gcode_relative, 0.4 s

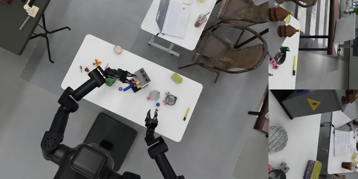R 432 -227 205, 81 20 -55, 23 -97 -1, 35. L 586 1 253, 19 -95 -27, -98 -20 0, 37. Camera 423 -72 1383, 9 4 -100, 45 -89 0

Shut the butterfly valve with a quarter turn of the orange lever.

T1 G91 G1 X0.0 Y0.0 Z0.0 A0.0 B0.0 C0.0 S35.2
T2 G91 G1 X1.2 Y0.8 Z0.1 A0.1 B-0.1 C0.4 S4.2
